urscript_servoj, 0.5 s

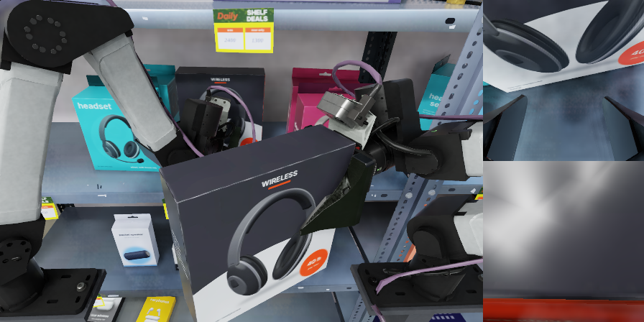R joints 35 40 11 3 -81 -24, 28 -87 159, -45 89 -7, 89 45 -2, 62. L joints -47 115 44 49 -34 -4, 379 46 42, 93 -16 -32, -22 -96 -16, 86. Camera -256 -4 424, 84 -3 -55, -3 -100 1
servoj([0.6143, 0.6900, 0.1987, 0.0501, -1.4051, -0.4137]) # right
rq_move(73) # right
servoj([-0.8127, 2.0150, 0.7656, 0.8472, -0.6000, -0.0701]) # left
rq_move(3) # left

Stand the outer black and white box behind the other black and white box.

servoj([0.5887, 0.6745, 0.1496, 0.3651, -1.2061, -0.1617]) # right
rq_move(195) # right
servoj([-0.5466, 1.2275, 0.5151, -0.0451, 0.1880, 0.3426]) # left
rq_move(1) # left
